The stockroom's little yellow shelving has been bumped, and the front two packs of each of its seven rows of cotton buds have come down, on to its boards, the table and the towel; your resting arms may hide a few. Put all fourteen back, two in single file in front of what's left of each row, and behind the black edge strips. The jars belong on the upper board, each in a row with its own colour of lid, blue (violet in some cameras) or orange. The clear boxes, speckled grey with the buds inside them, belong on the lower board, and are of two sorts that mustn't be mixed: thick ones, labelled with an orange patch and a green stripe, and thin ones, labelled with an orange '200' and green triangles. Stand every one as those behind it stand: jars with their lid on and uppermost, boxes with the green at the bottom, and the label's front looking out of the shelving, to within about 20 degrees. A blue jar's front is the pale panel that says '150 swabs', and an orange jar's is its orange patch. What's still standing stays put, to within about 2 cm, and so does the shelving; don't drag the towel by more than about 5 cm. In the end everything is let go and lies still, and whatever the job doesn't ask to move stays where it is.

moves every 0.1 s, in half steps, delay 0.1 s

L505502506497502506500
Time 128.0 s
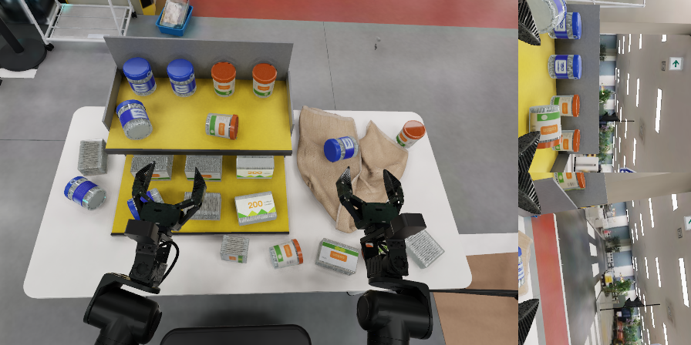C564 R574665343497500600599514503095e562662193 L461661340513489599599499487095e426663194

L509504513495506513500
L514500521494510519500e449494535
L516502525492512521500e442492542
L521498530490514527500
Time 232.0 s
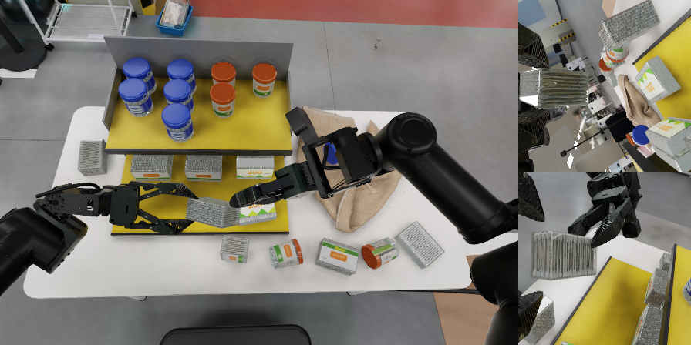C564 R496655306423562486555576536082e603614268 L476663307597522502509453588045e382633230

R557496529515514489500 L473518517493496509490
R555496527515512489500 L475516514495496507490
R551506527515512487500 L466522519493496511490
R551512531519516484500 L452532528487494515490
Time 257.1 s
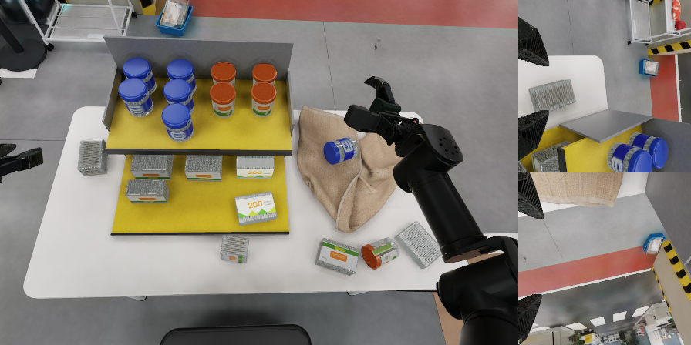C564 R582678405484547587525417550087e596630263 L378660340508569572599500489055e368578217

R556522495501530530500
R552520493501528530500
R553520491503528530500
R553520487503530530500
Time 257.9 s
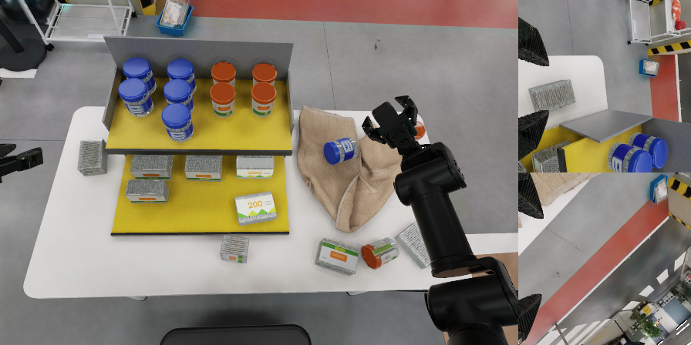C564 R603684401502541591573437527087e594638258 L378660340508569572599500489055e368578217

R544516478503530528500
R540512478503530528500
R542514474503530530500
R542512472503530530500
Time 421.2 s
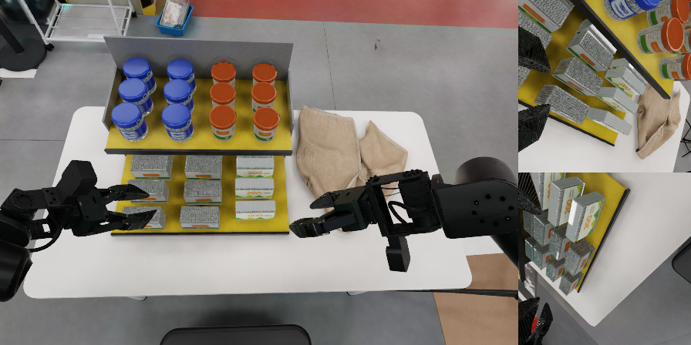C564 R524661303430570511441451435093e622613242 L445673313561569538554499416041e384639212

L457486490500484500500
L455488488500484500500
L442482485500480500500
L430480480500476500500
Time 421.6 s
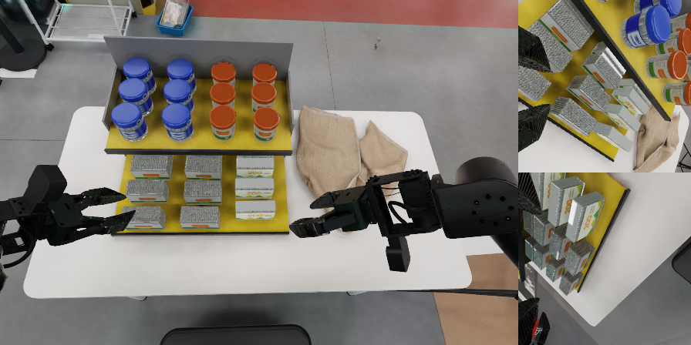C564 R524661303430570511441451435093e622613242 L433669310554569547566499425041e385640204

L457486488500486500500
L455486486500484502500
L442482483502480502500
L430480480502476502500
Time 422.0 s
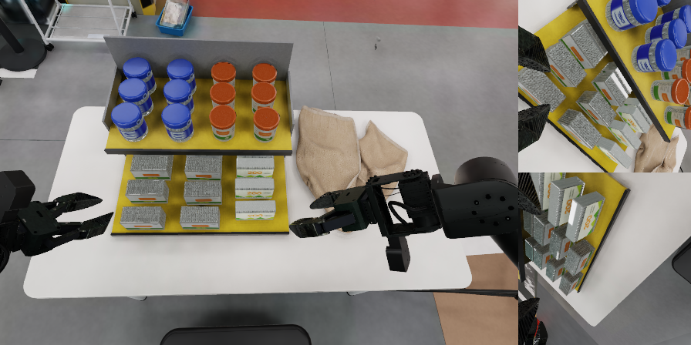C564 R524661303430570511441451435093e622613242 L422666307548569554575499434041e387641198

L455488486500484500500
L461488488500486500500
L457488486500486500500
L454486484502484502500
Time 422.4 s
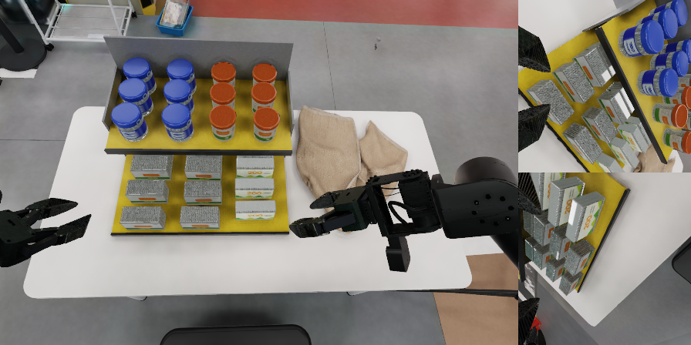C564 R524661303430570511441451435093e622613242 L413663304541569559582499443041e389642193

L463488487502486502500
L479494492500492500500e499492486
L481496494500494500500e495490488
L475496494500494502500
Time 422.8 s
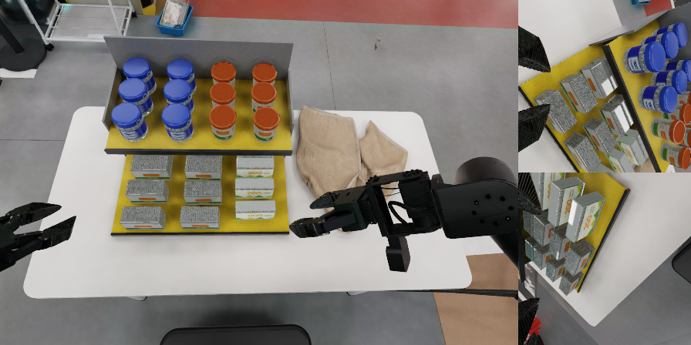C564 R524661303430570511441451435093e622613242 L408662303537569562586500449041e390642190

L479496494500494502500
L483496494500494500500
L485496493
L486496495500496500500
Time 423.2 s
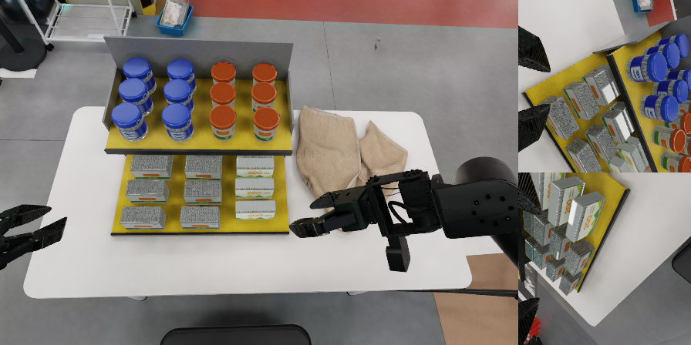C564 R524661303430570511441451435093e622613242 L404661301535569564588500452041e390641189

L484498495500494502500
L488498497
L496498498
hold
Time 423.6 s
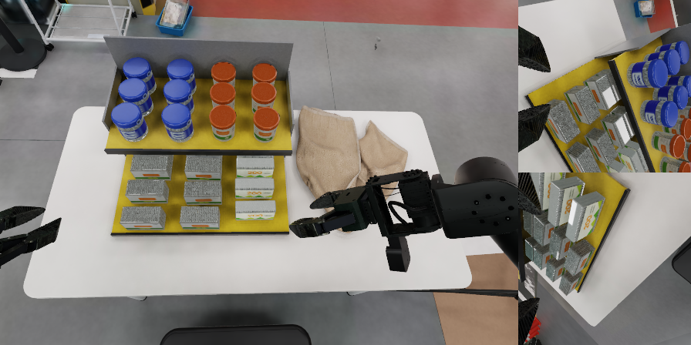C564 R524661303430570511441451435093e622613242 L402660301533569565589500454041e390641188

hold
hold
hold
hold
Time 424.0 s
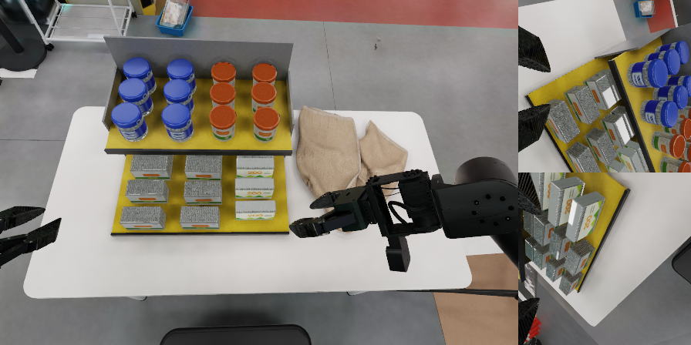C564 R524661303430570511441451435093e622613242 L402660301533569565589501454041e390641188

hold
hold
hold
hold
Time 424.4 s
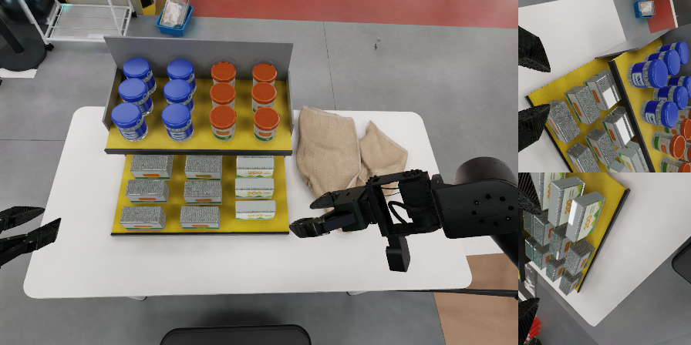C564 R524661303430570511441451435093e622613242 L402660301533569565589501454041e390641188

hold
hold
hold
hold
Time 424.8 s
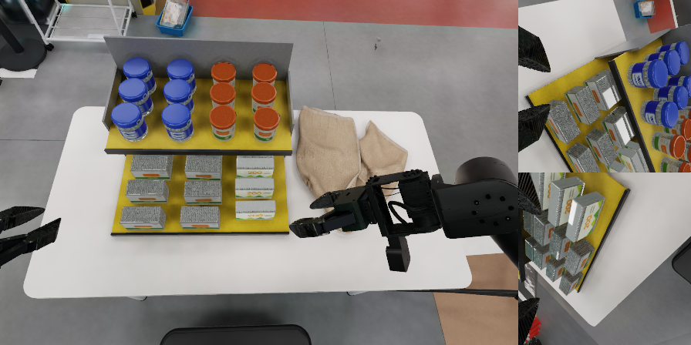C564 R524661303430570511441451435093e622613242 L402660301533569565589501454041e390641188

done
